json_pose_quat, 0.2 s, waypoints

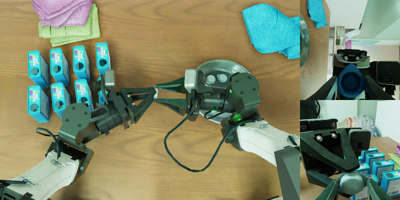R 285 -3 221, 10 99 -1, 99 -10 2, 31. L 282 20 221, 50 -87 -1, 2 0 100, 30. Camera 28 38 915, 33 -2 -94, 0 -100 2
{"right": {"position": [0.285, -0.003, 0.221], "rotation": [0.467, -0.523, -0.481, -0.527], "gripper": 0.031}, "left": {"position": [0.282, 0.020, 0.221], "rotation": [0.682, 0.685, 0.188, 0.177], "gripper": 0.030}}

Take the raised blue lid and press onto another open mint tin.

{"right": {"position": [0.285, -0.008, 0.220], "rotation": [0.468, -0.526, -0.478, -0.525]}, "left": {"position": [0.282, 0.025, 0.221], "rotation": [0.681, 0.685, 0.189, 0.176], "gripper": 0.020}}
